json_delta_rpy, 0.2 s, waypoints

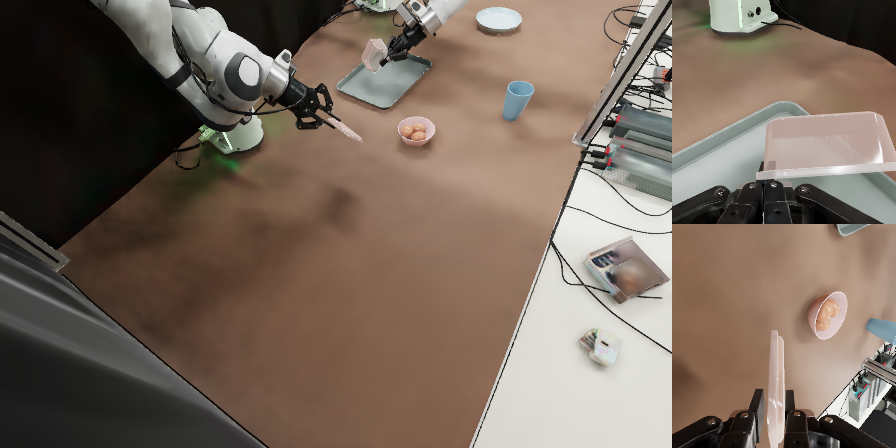R 367 -489 205, 57 41 -71, 25 74 63, 20. L 268 -20 95, -55 -59 -59, -74 68 1, 1. Camera 853 -1124 863, -36 44 -82, 83 55 -8

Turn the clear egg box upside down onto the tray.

{"right": {"position": {"x": -0.1, "y": 0.2, "z": 0.0}, "rotation": {"roll": 0.1, "pitch": -0.1, "yaw": 0.0}, "grip": 0.00}, "left": {"position": {"x": 3.1, "y": -29.6, "z": -20.7}, "rotation": {"roll": -8.4, "pitch": 2.6, "yaw": -1.7}, "grip": 0.00}}
